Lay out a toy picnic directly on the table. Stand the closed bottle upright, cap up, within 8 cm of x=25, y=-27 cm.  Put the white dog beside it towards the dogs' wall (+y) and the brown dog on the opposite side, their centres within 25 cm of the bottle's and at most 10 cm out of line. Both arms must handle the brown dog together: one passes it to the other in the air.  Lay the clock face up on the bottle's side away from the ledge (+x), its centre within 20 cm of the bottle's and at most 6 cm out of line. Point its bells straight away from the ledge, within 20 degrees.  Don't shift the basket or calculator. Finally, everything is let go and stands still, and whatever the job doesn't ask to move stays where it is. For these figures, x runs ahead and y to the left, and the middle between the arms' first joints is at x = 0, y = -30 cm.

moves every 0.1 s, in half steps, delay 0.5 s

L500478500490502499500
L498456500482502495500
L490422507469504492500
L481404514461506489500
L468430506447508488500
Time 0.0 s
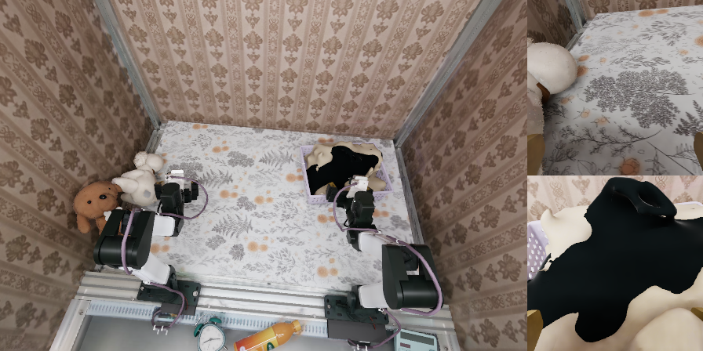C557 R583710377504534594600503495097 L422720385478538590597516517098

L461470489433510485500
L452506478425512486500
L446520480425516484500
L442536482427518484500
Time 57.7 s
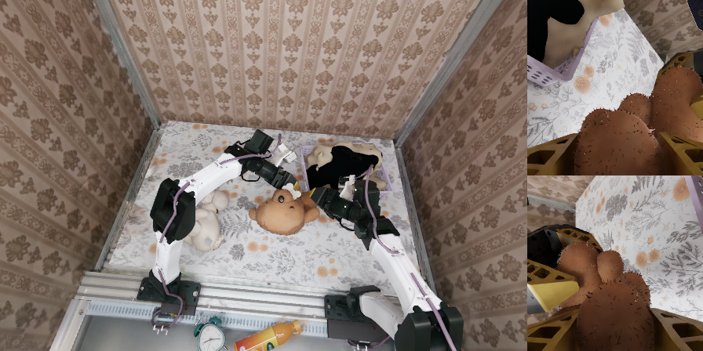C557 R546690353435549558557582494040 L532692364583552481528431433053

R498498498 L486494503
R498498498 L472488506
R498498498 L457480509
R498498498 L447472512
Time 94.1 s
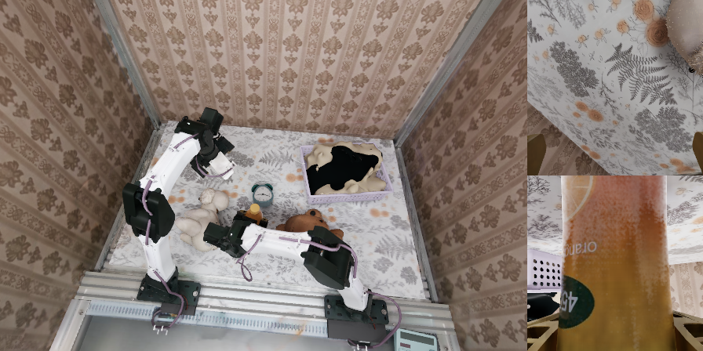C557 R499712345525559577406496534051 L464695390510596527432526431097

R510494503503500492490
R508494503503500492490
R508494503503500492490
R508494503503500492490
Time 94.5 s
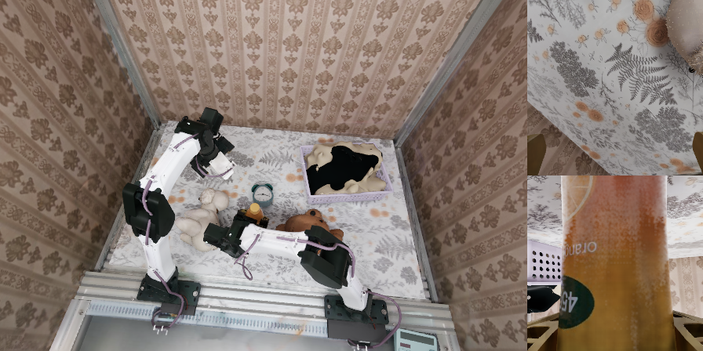C557 R499712347528555579406498535051 L464695390510596527432526431097

R508494503502500494490
R508494501502500494490
R508494501502500494490
R508494501502500494490
R508494501502500494490
R508494501502500494490
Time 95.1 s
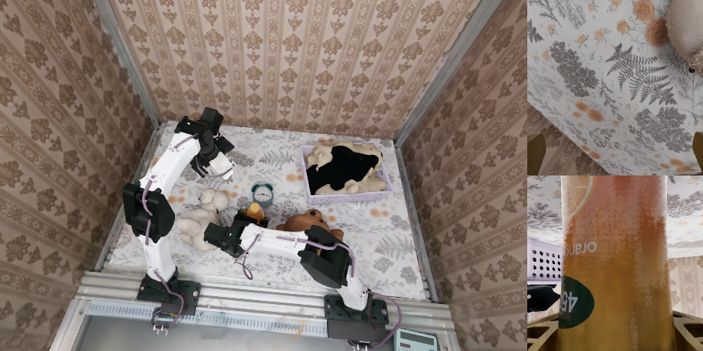C557 R500712347529554579406498535051 L464695390510596527432526431097

R508494501502500494490
R508494501502500494490
R506494502
R504494502
R502494500
R500494500
R500494500
R500494500502500500540
R500494500502500500540
R500496500500500500540
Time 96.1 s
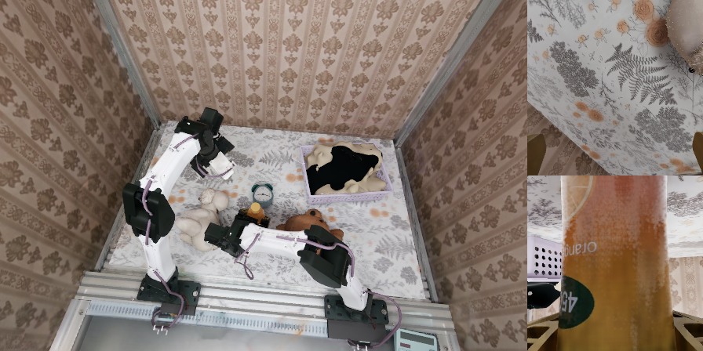C557 R501712347530553579406500535051 L464695390510596527432526431097

R496504496494498502510
R493508492492498505500
R493508492492498505500
R491510491492498507500
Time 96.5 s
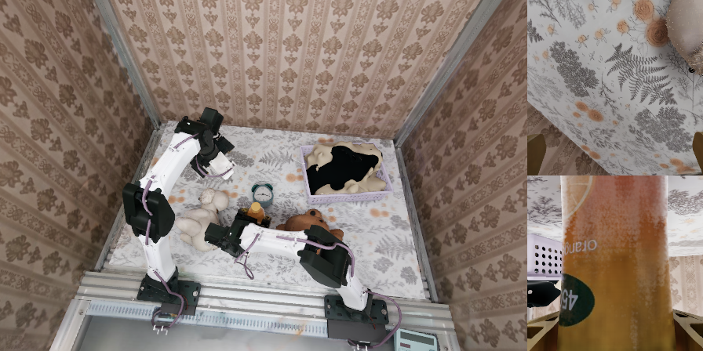C557 R501711348531552580406501535072 L464695390510596527432526431097

R491510491490498507500
R488502479490498507500
R483494465490498507500
R476486452490500507500
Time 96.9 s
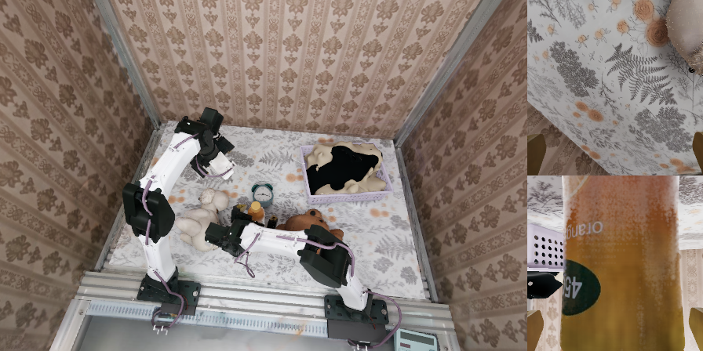C557 R502710349532549581406502535096 L464695390510596527432526431097

R471480442493500509500
R471484434490498507500
R479492433490500503500
R483494437488502501500
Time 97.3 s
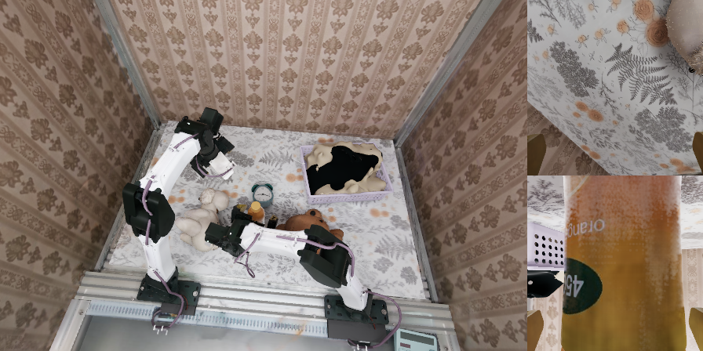C557 R502710349532549581407503535096 L464695390510596527432526431097

R485494437488502503500
R489498439488502503500
R492502442488502501500
R495510456486504501500
